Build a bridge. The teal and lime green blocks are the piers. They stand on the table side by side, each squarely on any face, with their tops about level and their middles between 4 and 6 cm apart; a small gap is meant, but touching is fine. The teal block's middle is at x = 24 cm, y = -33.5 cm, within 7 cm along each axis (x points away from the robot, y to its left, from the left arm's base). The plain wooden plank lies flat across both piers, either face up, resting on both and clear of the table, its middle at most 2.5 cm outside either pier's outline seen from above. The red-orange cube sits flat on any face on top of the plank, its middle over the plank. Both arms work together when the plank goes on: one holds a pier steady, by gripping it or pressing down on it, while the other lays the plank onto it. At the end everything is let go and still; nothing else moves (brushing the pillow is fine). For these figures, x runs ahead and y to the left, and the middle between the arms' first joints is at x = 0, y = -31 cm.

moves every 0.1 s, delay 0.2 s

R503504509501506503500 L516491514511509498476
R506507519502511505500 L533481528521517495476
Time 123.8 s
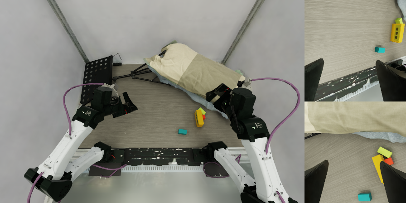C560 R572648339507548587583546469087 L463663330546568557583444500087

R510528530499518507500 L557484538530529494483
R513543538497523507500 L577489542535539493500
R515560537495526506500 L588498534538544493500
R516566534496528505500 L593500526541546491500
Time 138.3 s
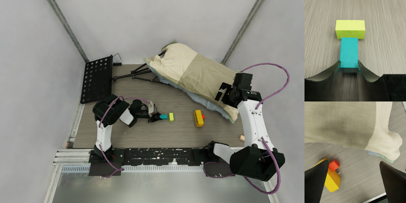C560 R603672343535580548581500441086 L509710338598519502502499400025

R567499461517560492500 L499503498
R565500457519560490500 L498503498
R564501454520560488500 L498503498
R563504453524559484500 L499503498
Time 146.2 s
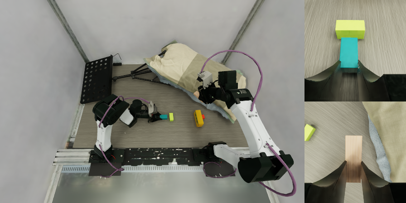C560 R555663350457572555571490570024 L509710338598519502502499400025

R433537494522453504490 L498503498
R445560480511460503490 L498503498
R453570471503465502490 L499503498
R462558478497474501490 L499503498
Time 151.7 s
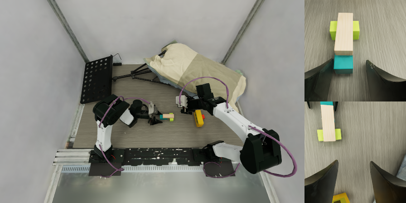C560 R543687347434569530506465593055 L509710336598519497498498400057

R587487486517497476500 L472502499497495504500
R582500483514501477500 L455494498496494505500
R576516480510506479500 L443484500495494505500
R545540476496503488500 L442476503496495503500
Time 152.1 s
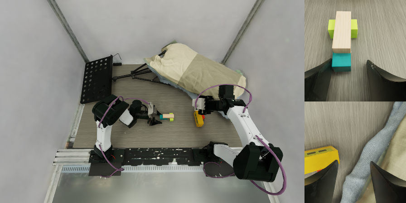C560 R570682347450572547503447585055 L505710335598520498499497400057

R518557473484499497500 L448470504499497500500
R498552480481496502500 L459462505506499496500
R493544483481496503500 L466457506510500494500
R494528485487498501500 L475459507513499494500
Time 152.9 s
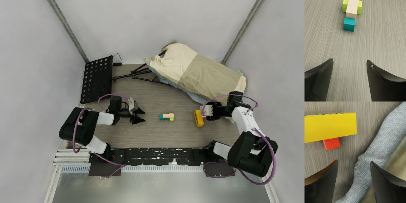C560 R580696343454579540500454589055 L480699335597523507510488401057

R500513487493501500500 L499481509513501497500
R500513486493501500500 L499480511513500496500
R500513486493501500500 L499479512514500496500
R500513486493501500500 L499478512514500496500
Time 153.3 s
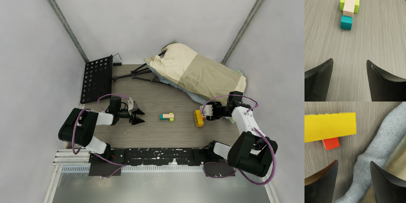C560 R580696343454579540499454589055 L479700334597524506509486401057

R500513486493501500500 L499478512514500496500
R500513486493501500500 L499478512514500496500
R500513486493501500500 L499478512514500496500
R500513486493501500500 L499479512514500496500
R500513486493502500500 L500481511513500496500
R500513486493502500500 L501486509511501497500
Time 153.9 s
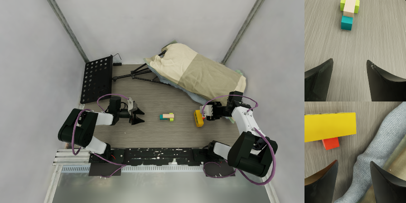C560 R580696343454579540499454589055 L479698335597523507510489401057

R500513486493502500500 L501491507508501498500
R500513486493502500500 L501492507507500498500
R500513486493502500500 L501492507507500498500
R500512487493501500500 L501492507507500498500
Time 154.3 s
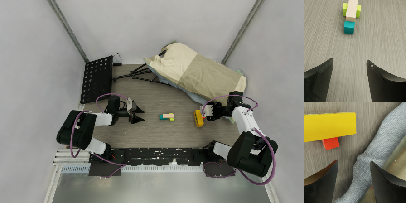C560 R580696343454579540499454589055 L479696336597521507509492401057

R500511488494501500500 L501492507506500499500
R500510488494501500500 L500493506506500499500
R500510489494502500500 L500493506506500499500
R500511489494501500500 L500493506506500499500
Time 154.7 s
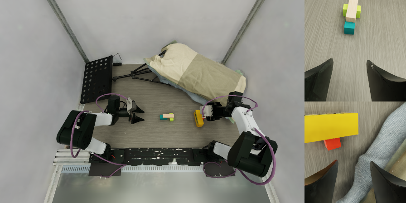C560 R580696343454579540499455589055 L479696336598521507509493401057

R500511488494501500500 L500493506506500499500
R500511488494502500500 L500493506505500499500
R500511488494502500500 L501493506505500499500
R500510489494501500500 L501493506505500499500
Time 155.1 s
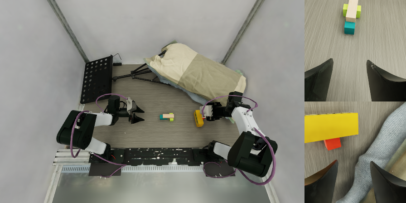C560 R580696343454579540499455589055 L479696336598521507509493401057

R501510489494501500500 L500492506505500499500
R500509490494501500500 L500493506505500499500
R497515490493500501500 L501492506505500498500
R494521491491498503500 L501492507506500498500
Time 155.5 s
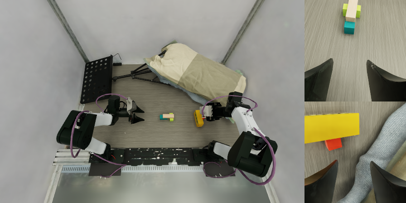C560 R580697343454579539499455589055 L479697336597521507509493401057

R492531488486497504500 L501492507506499498500
R489537485483496506500 L501492507506499498500
R488533486484495505500 L501492507506499499500
R489526487486496504500 L500493507505499499500
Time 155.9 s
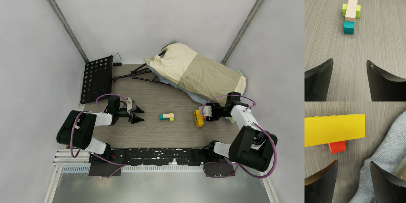C560 R578703342450581531498463593055 L479696336598521507508494401057

R491517490490497503500 L500493507505499499500
R493513492492497502500 L500493507505499499500
R496508494494499502460 L501493507505499499500
R497505495496499501460 L500493507505499499500
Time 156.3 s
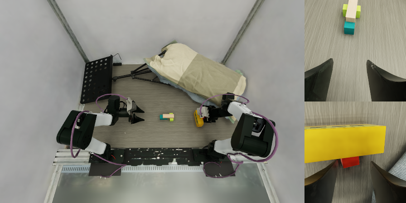C560 R576709340447582521496473596055 L479696336598521507508494401057

R497503495496499501460 L500493507505499499500
R497502494496499501474 L500493507505499499500
R497502493496499501474 L500493507505499499500
R498502493496499501474 L500493507505499499500
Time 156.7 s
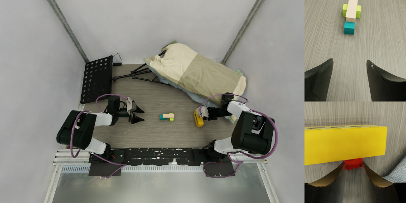C560 R576710340446582520496473596027 L479696336598521507508494401057

R501492494501501499490 L501493506505499499500
R505482496505503498490 L501494506504500499500
R516462492510513494490 L501495505503500499500
R526446486512523491490 L500497504
R520446483505531492490 L500497503
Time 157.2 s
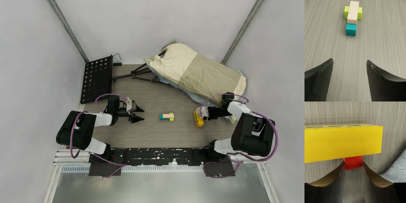C560 R579702342451581533498462592027 L479695336598520508509496400057

R508455482495535496490 L501497503
R492479486483535501490 L501497503
R485492491478535504490 L501497503
R483501491477537505490 L501497503
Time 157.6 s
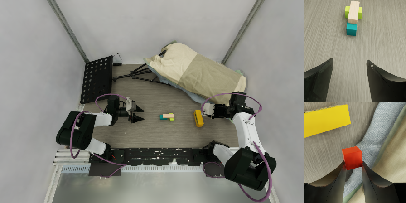C560 R580686341465580548516455588027 L479695337598520508509496400057

R483504491478540504490 L501497503
R481502493482542503490 L501497503
R479499496486542502490 L501497503
R476497497490543502490 L501497503
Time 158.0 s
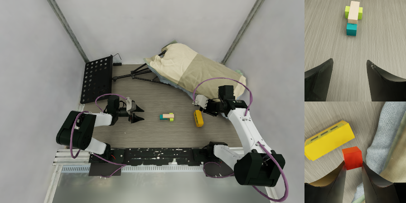C560 R571686340472587540540473587027 L479695337598520508509497400057

R474496500493544502490 L501498502
R470495501497544503490 L501498502
R468494503501545504490 L501499502
R464492504505545506490
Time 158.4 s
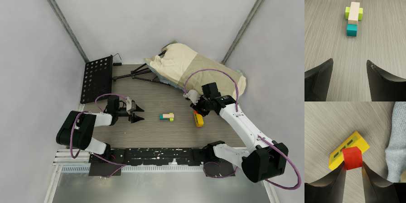C560 R559686338481591537565483574027 L479695337598519508509498400057

R461490506508545507490
R457488507511544510490
R455487507513543513490
R452486505515543516490
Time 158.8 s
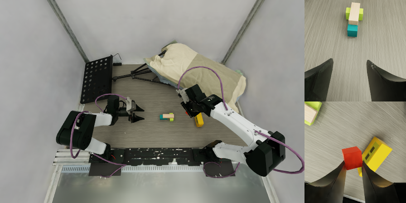C560 R545685335489590542586487550027 L479695337598519508509498400057

R450485504517542519490
R448488500516536519490
R449491498514530517490
R464505504509523508490
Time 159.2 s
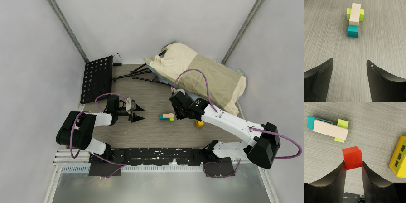C560 R527684331490584553597498523027 L479694338598519508509499400057

R478517512505518498490
R494521519503514494490
R502518519503511492490
R504506517505508495490
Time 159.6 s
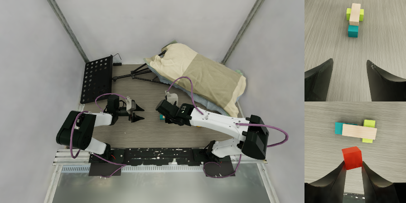C560 R517690329495584554600500510027 L479694337598519508509498400057

R504497516507507498490
R504494515508506499490
R505493514507506499490
R506494514507506498490
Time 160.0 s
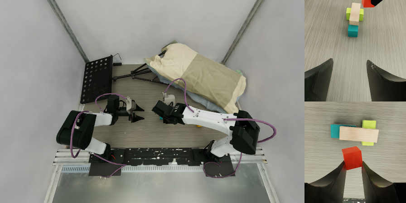C560 R516693329498585553600498508027 L479694337598519508509498400057

R507494513507506498490
R506494513507506498490
R506494513506505498490
R506494512506505498490
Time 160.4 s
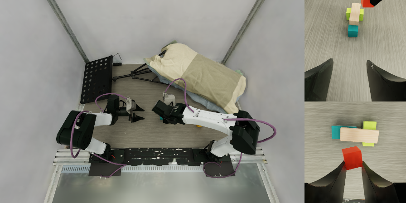C560 R516693330498585553600498507027 L479694337598519508509498400057

R506494512506505498490
R506494512506505498490
R506494512506505498490
R506494512506505498490
R506495511506505498490
R505496508505503498490
R504498505503502498490
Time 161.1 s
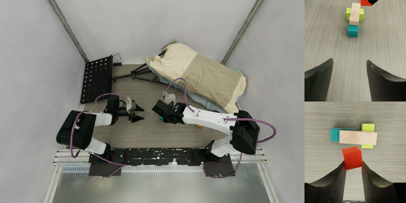C560 R517691332500583556600498504027 L479694337598519508509498400057

R503500503
R502500502
R502500502
R502500501
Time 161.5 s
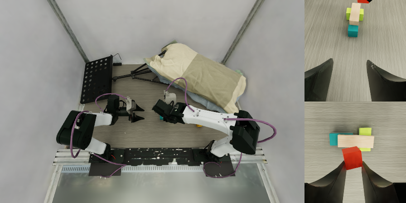C560 R517691332501582557600497503027 L479694337598519508509498400057

hold
hold
hold
hold
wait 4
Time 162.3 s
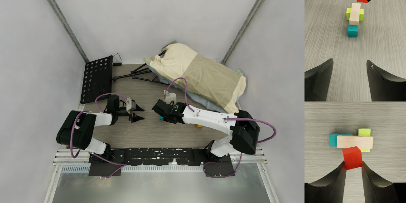C560 R518691333502581558600496502027 L479694337598519508509498400057

hold
R500506508499502498490
R500510515498504497490
R500517515497504495490
R501520510496503494490
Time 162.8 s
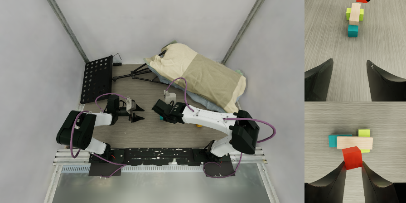C560 R517692335504582557600495501027 L479694337598519508509498400057

R500517503497501495490
R499513501497500496490
R499506501499500498526
R499501501500500500526
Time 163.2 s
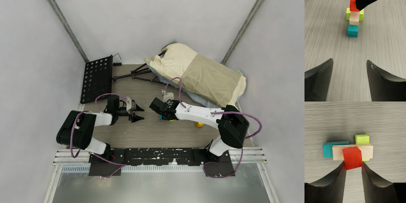C560 R518698337511584554599488498027 L479694337598519508509498400057

R500499501500500500524
hold
hold
hold
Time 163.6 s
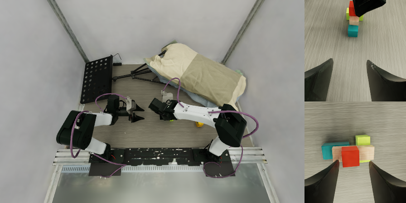C560 R518699337512584554599487498051 L479694337598519508509498400057

hold
R500491500502500503500
R499481501504500506500
R500463498507499512500
R501446495511499517500
R504444490511498518523
R508455484509497515523
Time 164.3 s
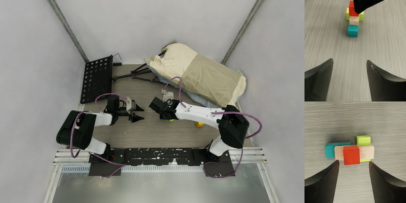C560 R517691338505581558600496498051 L479694337598519508509498400057

R510476482505497509516
R509490481502496505500
R507499486500497502500
R505503490
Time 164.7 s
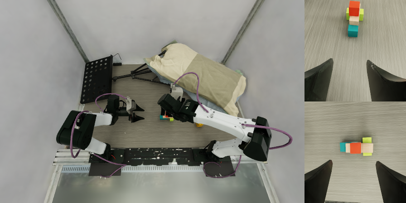C560 R518677335491575566599512500074 L479694337598519508509498400057

R503505492
R502507492
R502507492
R502507492
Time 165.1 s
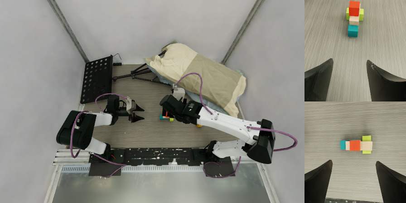C560 R519676335490574566599513500074 L479694337598519508509498400057

R502506492
R502506492
R501504494
R501502495
R501502495
R501502495
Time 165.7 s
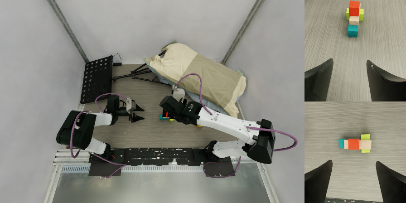C560 R520677334491575566599512500074 L479694337598519508509498400057

R501502495
R500502495
R500501496
R499501498
R499501499
R499501499
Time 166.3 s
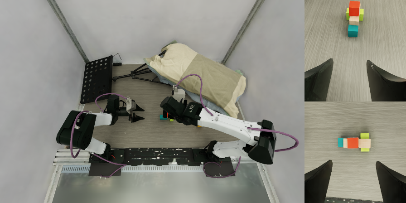C560 R520677333491575566599512501074 L479694337598519508509498400057

R498501499
R498501499
R499501499
R498501499
R498501499
R499501499
R498501499
R498501499
R498501499
R498501499
R499501499
R499501499
R498501499
R498500499
R498499499
R498500499
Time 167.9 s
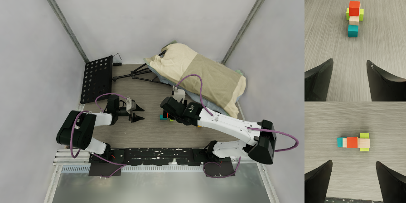C560 R520678333491575566599511501074 L479694337598519508509498400057

R498500499
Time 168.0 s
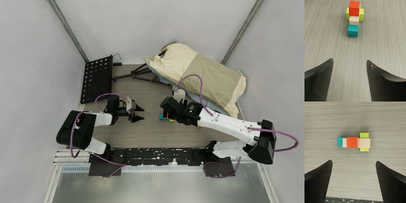C560 R520678333491575566599511501074 L479694337598519508509498400057

done
